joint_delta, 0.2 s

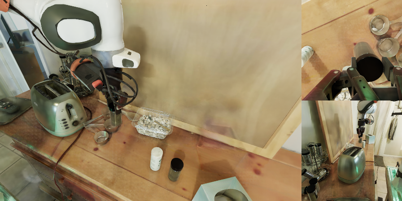R joints -8 -10 -26 -126 -4 116 -12, 411 -281 211, 0 2 -100, 33 95 2, 45. Camera 95 -571 544, 74 34 -58, 46 -89 6

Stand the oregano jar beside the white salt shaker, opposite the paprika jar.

R486557467543516516436460
